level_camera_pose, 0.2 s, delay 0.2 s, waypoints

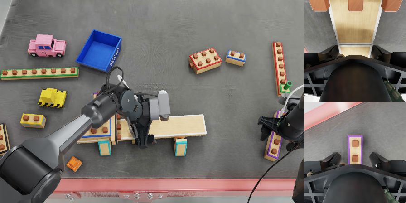R 399 801 294, -3 100 -9, -92 0 39, 60. L 21 803 332, 38 92 3, -8 0 100, 63. Camera 840, 3 88 47, 100 -3 0
R600700323497600491408500539060 L505701333538592503492500600063

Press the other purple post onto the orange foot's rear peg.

R599705323497600493408500539061 L505701332539592503492500600022
